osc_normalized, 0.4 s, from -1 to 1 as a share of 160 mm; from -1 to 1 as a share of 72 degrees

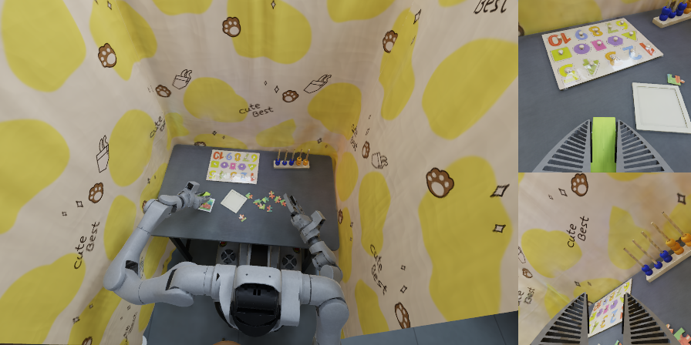R 470 -124 197, 89 45 -10, 24 -63 -74, 46. L 506 311 80, 58 -31 -76, -44 -90 4, 31. Camera -159 3 1384, 54 2 -84, 8 -100 2

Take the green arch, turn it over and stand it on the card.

[-0.130, -0.443, 0.055, -0.159, -0.024, -0.113, 0.21, -0.006, 0.011, -0.142, 0.022, 0.000, -0.004, 0.58]
